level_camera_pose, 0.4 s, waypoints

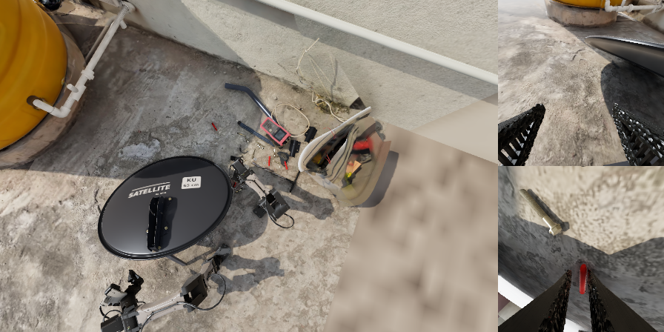R -84 1283 132, -38 92 -4, 88 35 -32, 26. L -583 1004 -364, -59 55 59, 69 -4 72, 94. Camera 1301, 0 99 17, 100 0 0
R479821283462592496588535468026 L354751159441555559569496572094

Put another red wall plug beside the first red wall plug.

R480822282463593495588533467023
